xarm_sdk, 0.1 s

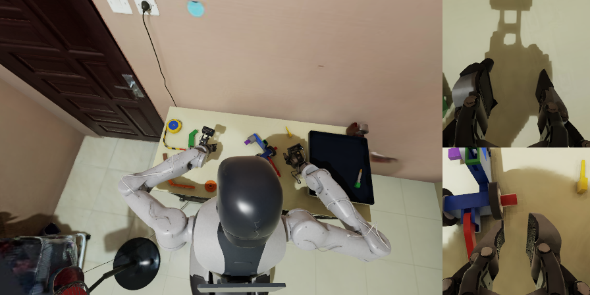R 393 -313 112, 73 38 -56, 45 -89 -3, 25. L 472 120 75, 60 -28 -75, -39 -92 3, 46. Camera 26 56 1227, 34 1 -94, -1 -100 -1
right.set_servo_cartesian([393.3, -313.5, 111.6, -177.0, -55.9, 24.1])
right.set_gripper_position(176)
left.set_servo_cartesian([471.8, 119.5, 74.8, 177.5, -41.2, -21.6])
left.set_gripper_position(326)

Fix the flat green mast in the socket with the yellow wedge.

right.set_servo_cartesian([424.2, -332.4, 112.7, -178.4, -52.8, 23.7])
left.set_servo_cartesian([474.9, 153.7, 78.7, 177.7, -38.2, -16.7])
left.set_gripper_position(366)
